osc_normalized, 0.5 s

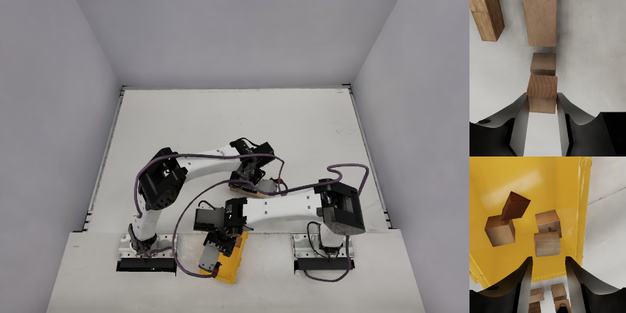R 37 38 89, -11 22 -97, 36 92 17, 37. L 220 -6 70, 6 -5 -100, -95 30 -7, 31. Camera -164 -6 964, 48 1 -88, 0 -100 -1

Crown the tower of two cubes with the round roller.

[0.000, -0.002, -0.002, 0.000, 0.000, 0.000, 0.18, -0.003, 0.003, -0.002, 0.000, 0.000, 0.000, 0.62]
